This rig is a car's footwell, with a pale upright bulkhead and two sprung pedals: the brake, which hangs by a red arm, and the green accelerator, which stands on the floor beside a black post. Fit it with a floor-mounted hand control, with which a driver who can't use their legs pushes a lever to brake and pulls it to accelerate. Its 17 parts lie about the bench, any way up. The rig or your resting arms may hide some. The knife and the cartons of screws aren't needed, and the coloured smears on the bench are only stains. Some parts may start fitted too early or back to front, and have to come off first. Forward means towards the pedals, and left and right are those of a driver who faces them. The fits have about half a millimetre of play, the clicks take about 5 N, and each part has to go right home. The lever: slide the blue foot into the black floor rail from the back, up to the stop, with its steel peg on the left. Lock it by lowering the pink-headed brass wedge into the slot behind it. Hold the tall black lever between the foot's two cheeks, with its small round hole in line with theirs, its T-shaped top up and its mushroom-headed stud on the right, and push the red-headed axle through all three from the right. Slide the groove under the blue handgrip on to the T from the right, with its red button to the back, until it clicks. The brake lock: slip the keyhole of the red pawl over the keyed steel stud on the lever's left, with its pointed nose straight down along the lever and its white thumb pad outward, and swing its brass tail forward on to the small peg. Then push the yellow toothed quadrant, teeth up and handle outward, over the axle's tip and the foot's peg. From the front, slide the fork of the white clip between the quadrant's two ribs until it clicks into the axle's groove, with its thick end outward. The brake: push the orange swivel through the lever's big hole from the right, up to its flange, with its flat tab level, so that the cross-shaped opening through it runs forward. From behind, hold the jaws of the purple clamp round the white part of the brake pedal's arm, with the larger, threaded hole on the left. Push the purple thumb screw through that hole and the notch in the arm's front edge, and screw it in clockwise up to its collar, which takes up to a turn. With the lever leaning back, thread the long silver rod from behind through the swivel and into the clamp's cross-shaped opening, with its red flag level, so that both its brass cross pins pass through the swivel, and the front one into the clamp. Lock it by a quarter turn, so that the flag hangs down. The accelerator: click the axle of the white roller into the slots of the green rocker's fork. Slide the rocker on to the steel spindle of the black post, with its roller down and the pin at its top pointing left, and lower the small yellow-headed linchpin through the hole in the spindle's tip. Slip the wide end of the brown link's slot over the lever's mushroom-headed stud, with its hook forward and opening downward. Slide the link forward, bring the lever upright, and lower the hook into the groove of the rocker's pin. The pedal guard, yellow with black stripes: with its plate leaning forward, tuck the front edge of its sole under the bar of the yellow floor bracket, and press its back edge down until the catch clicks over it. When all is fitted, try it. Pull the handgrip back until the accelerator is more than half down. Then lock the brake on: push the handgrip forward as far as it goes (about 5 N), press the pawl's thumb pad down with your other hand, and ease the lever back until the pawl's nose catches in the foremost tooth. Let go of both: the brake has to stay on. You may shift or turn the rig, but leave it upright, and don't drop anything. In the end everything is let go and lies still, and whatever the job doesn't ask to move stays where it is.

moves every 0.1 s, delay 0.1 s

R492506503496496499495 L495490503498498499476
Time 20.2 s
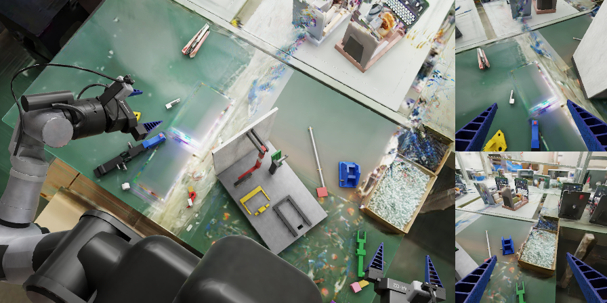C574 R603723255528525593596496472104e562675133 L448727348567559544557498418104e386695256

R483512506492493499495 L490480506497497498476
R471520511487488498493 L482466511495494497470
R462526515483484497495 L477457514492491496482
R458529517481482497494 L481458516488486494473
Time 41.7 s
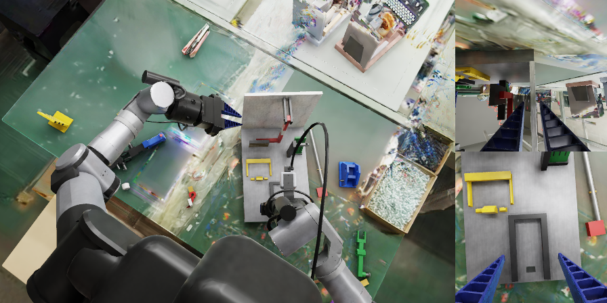C574 R540767289501591541600499500080e573707211 L507759350580560501498501600025e419701295

R497496498 L497498500
R498501499
R498500499
R498500499
R498500499
R498501499
R498501499
R498500499
R498500499
R498500499
R498500499
R498501499
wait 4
R509499503501500500496 L495493494495500500500
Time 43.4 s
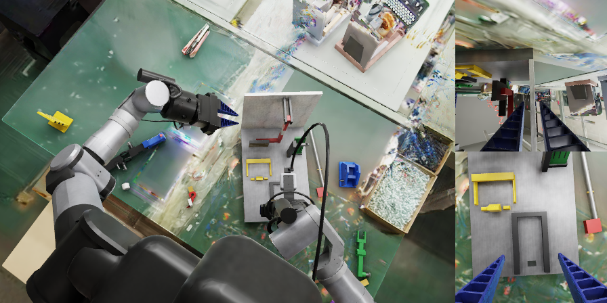C574 R539767289500591541600499500080e574706210 L506759350580560501498501600025e416700295

R519498506 L489487488489499500500
R535496511501502500494 L480479482482497500500
R544494515502503500500 L475474476477496500500
R551492517503503499494 L473471474475496500500
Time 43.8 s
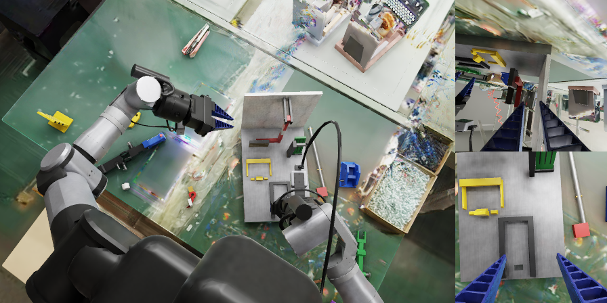C574 R551765292500590543600500500074e578703208 L499750342580559488495527596025e411697295

R552493517503503500500 L472470473474497500500
R552493518503503500495 L472472474475497500500
R553493518503503500500 L473473475475496500500
R550493517503503500500 L477477479479497501500
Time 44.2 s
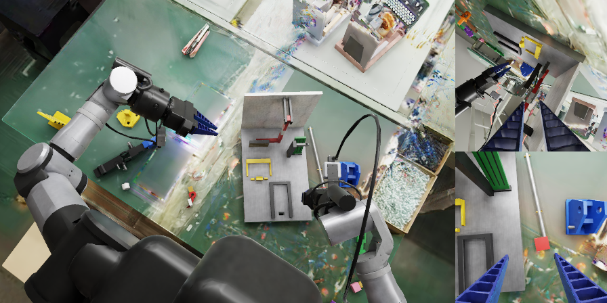C574 R571763299501589546600500498068e584698207 L488738331581550470490562578025e402692293

R548493515503503499500 L481481483484498501500
R538495513502502500500 L486486487488498500500
R532497511 L489490490490498500500
R523501510501502500500 L492492493493499500500
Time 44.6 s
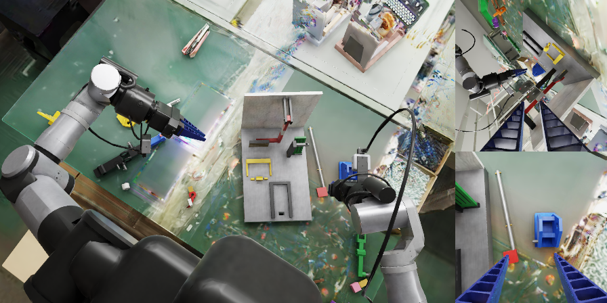C574 R587761304502587549600501496068e587695208 L482731325582544463488576563025e398689291

R517503509 L493494495495499501500
R510505507 L496497497497500501500
R507505507 L498499499
R504503504
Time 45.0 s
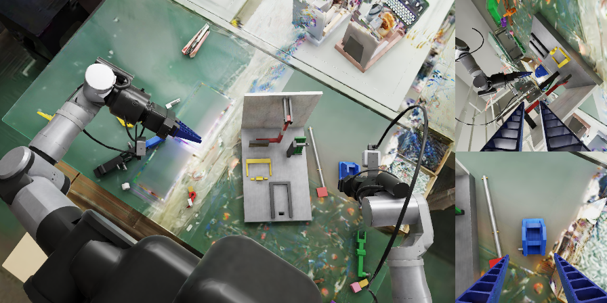C574 R592763307503587549600500494068e587694210 L481730324582542461487579560025e397688290

R501500502
hold
hold
R500508506
R501516511501500500500
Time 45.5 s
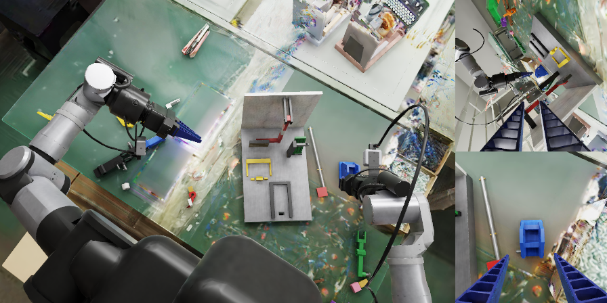C574 R592764308503587550600500494068e586694212 L481730324582542461487579560025e397688291

R501513507
R502511505
R502511507
R502512506
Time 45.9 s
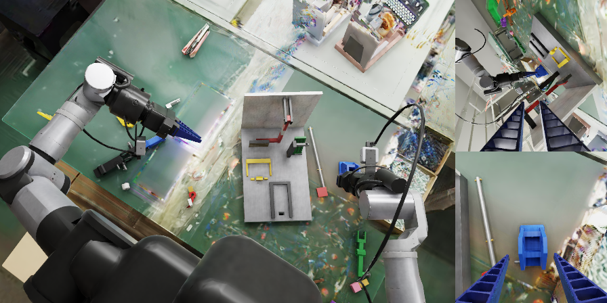C574 R593770311502586550600501494068e584695215 L481729324582542461487579560025e397688291

R502506504
R501505503
R501505504
R500506504
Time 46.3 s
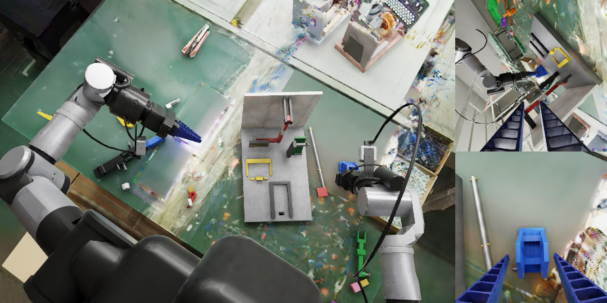C574 R593773313503587550600501494068e582696217 L481729324582542461487579560025e397688291

R501505503
R501505503
R501506503
R500505503
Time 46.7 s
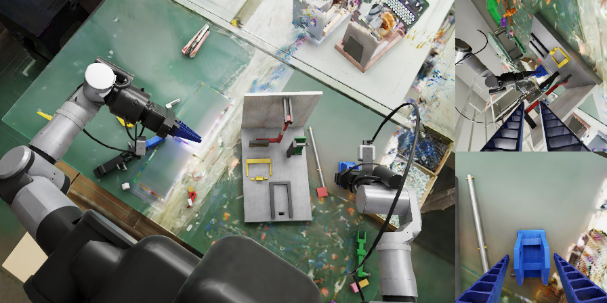C574 R593775314503587550600500494068e581696219 L481729324582542461487579560025e397688291

R500502501500500500460
R500500501500500500460
R500500501500500500460
R500500501500500500460
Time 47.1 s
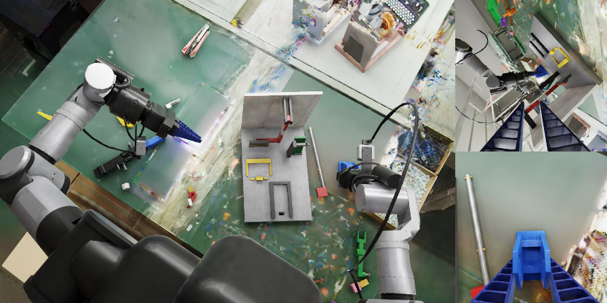C574 R593775314503587550600500494041e580696219 L481729324582542461487579560025e397688291

R500500500501500500460
R500500500501500500460
hold
hold
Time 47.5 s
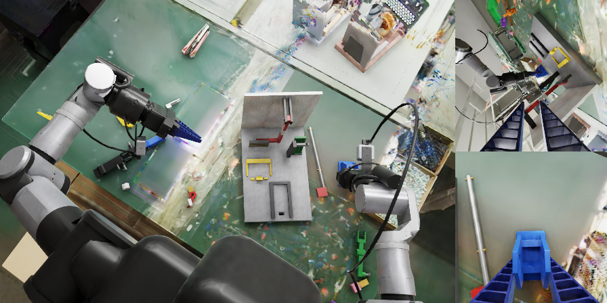C574 R593775314503586551600500494041e581696219 L481729324582542461487579560025e397688291

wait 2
R499488499
R498476498
R497475500
R495482498
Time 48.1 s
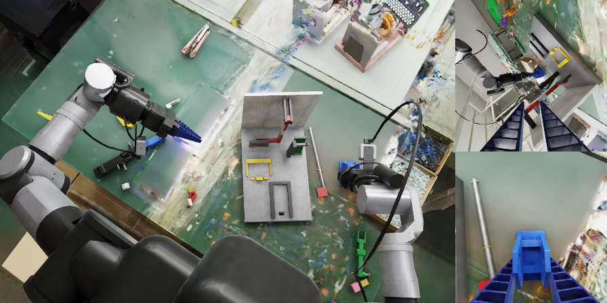C574 R592769313503586550600501494041e582696217 L481729324582542461487579560025e397688291

R493489494
R492491493
R479494480500498500490
R467495469
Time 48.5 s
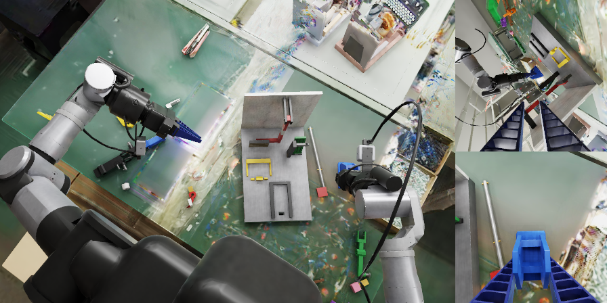C574 R587765309503586550600501494041e584697211 L481729324582542461487579560025e397688291

R458497462500497500490
R455497460501496499490
R455497459500496500490
R455498459500497500490
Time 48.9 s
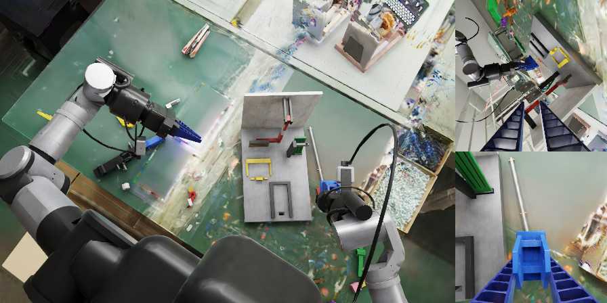C574 R570765292501587550600500497041e583701198 L481729324582542461487579560025e397688291

R456497460500497500490
R454498458499497501490
R458497460500497500490
R459498462500497500490
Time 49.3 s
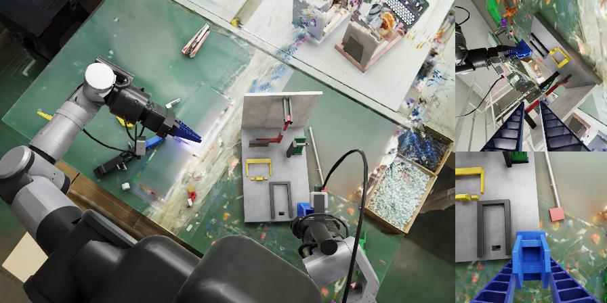C574 R552764276500587550600499500041e579705187 L481729324582542461487579560025e397688291

R467500471
R473502479
R484503489
R490504495500499501490
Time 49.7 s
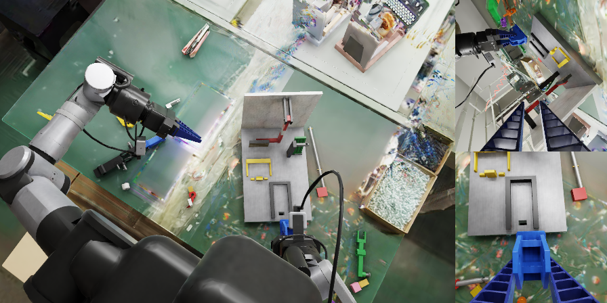C574 R541765266499587549600500502041e575707180 L481729324582542461487579560025e397688291

R495504500
R496506501
R497509503
R498510504
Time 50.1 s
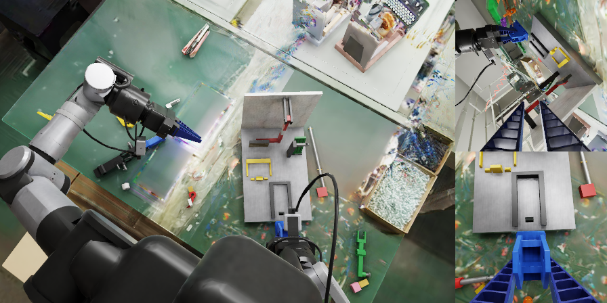C574 R540768267499587550600500502041e573708180 L481729324582542461487579560025e397688291

R499506502
R499502501
hold
hold
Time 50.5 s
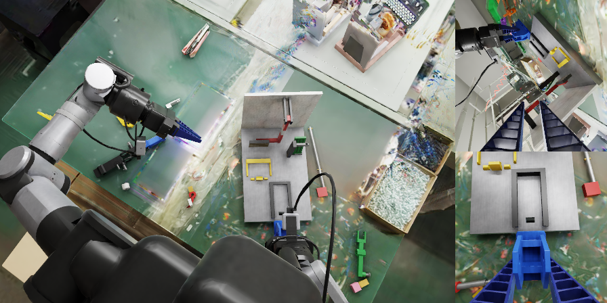C574 R539769267499587550600500502041e572709180 L481729324582542461487579560025e397688291

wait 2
R500500502
R501500502500499500490
R501500503
R501500503
R501500503
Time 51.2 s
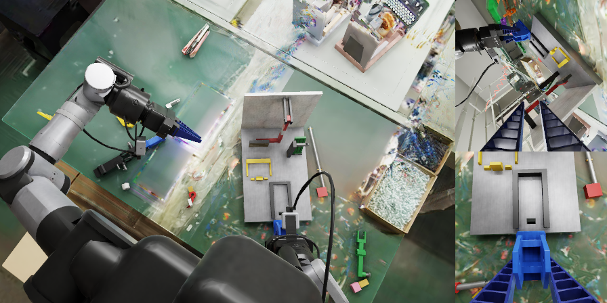C574 R539769268498587550600500503041e572709181 L481729324582542461487579560025e397688291

R500500504
R500500503
hold
hold
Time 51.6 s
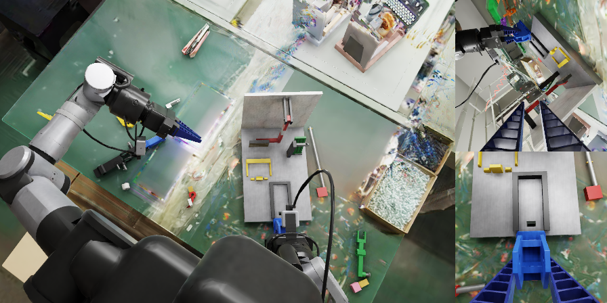C574 R539769269498587550600500503041e572709182 L481729324582542461487579560025e397688291

R500500501
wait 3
R501500500
R501500501
hold
R501500502
